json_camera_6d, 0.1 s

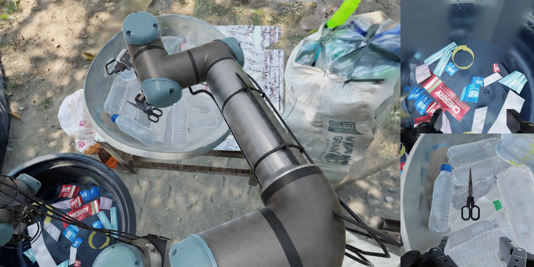R -137 -111 868, -5 34 94, 45 -83 32, 72. L -661 376 1140, 23 44 87, -40 85 -33, 87. Camera 1498, -4 -37 -93
{"right": {"position": [-0.137, -0.111, 0.868], "rotation": [-0.890, -0.441, 0.118, 0.454, -0.830, 0.325], "gripper": 0.072}, "left": {"position": [-0.661, 0.376, 1.140], "rotation": [0.887, 0.274, -0.373, -0.403, 0.853, -0.331], "gripper": 0.087}}

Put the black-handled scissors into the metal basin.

{"right": {"position": [-0.137, -0.111, 0.865], "rotation": [-0.890, -0.442, 0.116, 0.454, -0.830, 0.324], "gripper": 0.073}, "left": {"position": [-0.661, 0.376, 1.140], "rotation": [0.886, 0.276, -0.373, -0.405, 0.853, -0.330], "gripper": 0.088}}
